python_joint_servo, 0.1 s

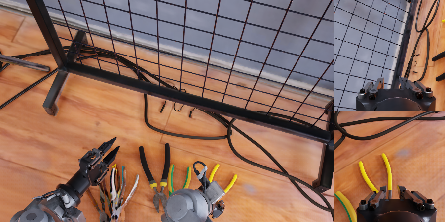R joints -50 86 -15 69 74 6 72, 398 -105 27, 33 -33 -89, -71 -70 0, 24. L joints 74 -52 -6 -84 45 -12 -16, 465 197 205, 86 -44 -25, -36 -19 -91, 34. Camera 122 15 1254, 40 5 -92, 12 -99 0
right.servo_j([-0.870, 1.497, -0.270, 1.196, 1.287, 0.101, 1.262])
right.gripper.move(0.024)
left.servo_j([1.295, -0.908, -0.101, -1.460, 0.777, -0.211, -0.278])
left.gripper.move(0.034)

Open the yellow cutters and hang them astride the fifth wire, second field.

right.servo_j([-0.843, 1.478, -0.308, 1.169, 1.317, 0.121, 1.238])
right.gripper.move(0.023)
left.gripper.move(0.032)
